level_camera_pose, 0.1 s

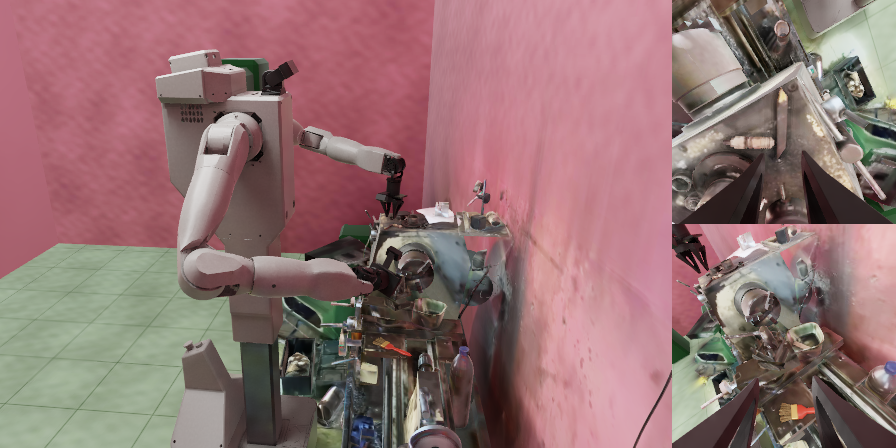R 178 705 1434, 50 35 79, 75 28 -60, 45. L 229 690 2000, -6 100 -8, -82 0 58, 31. Base. Head 5 60. Camera 1024, 0 34 94, 100 0 0
R545676608550535579575528440045 L557673750494600492418500558031 B500500500 E500500

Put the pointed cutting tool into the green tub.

L557673749494599492419500558032
